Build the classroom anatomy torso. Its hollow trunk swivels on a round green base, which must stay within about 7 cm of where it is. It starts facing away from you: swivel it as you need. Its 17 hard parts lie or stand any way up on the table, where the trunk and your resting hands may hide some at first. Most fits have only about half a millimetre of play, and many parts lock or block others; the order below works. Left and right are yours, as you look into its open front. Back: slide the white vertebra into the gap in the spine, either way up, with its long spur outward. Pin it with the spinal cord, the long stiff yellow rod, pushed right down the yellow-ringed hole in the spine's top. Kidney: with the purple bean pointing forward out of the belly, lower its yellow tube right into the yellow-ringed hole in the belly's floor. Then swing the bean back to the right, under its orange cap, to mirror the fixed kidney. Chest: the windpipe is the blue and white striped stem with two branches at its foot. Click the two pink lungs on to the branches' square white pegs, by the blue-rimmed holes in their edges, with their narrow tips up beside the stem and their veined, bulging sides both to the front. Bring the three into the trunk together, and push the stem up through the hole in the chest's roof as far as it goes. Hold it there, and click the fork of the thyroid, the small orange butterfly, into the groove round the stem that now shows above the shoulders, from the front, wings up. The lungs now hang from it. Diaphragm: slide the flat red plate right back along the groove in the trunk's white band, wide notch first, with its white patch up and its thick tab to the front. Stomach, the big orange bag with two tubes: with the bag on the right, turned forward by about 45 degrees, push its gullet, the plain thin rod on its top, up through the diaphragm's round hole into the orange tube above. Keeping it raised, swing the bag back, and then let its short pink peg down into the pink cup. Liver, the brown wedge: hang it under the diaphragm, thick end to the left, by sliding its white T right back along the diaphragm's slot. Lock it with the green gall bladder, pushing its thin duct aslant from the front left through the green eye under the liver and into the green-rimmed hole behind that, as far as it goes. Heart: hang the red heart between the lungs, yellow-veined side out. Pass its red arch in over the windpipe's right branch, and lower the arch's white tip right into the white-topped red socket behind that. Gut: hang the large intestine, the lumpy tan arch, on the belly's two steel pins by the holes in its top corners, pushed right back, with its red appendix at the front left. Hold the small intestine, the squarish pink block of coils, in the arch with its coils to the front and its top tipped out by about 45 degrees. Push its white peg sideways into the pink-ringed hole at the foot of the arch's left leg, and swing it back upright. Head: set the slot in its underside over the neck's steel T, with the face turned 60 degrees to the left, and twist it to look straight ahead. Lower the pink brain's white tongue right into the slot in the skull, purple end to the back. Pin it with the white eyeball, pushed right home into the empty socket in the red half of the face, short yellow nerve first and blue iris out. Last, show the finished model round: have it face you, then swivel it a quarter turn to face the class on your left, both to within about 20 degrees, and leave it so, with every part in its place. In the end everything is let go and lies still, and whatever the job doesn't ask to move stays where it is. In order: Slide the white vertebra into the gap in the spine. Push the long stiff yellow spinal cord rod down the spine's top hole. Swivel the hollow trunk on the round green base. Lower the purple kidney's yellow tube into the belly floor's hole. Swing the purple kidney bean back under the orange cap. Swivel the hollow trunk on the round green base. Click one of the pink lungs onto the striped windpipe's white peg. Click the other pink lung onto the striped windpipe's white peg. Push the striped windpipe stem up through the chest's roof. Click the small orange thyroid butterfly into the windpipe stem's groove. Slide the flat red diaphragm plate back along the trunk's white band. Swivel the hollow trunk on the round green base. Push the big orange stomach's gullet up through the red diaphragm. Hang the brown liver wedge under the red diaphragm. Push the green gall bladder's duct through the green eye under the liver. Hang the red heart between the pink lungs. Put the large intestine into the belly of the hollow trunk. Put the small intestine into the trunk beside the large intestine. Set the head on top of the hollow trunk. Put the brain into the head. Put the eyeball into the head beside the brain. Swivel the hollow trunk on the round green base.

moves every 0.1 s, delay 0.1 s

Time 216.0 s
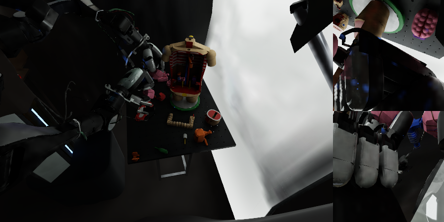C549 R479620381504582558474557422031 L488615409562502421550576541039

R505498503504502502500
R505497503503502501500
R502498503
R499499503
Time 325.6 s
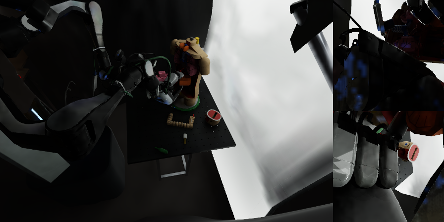C549 R512619396598499519498400504040 L462595410513401500598513488051

R502490502503498497490
R502489502503498496490
R502489503503499497490
R502490503502499497490
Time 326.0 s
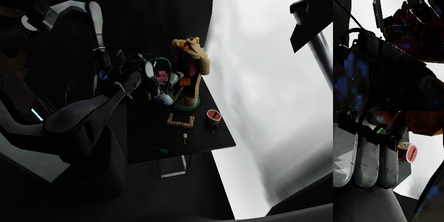C549 R511619395598498521497400504040 L462595410513401500598513488051

R502490504502499497490
R502490504503500497490
R502490504503500497490
R502490504502499497490
R502491503502499497490
R502491503502499498490
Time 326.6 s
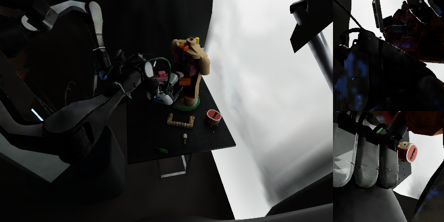C549 R511619395598498521497400504040 L462595410513401500598513488051

R502492504502499498490
R503493503
R502493504
R502493503
R502494503
R502494503
R502495503
R502495503
R501495502
R501495502
R501496502
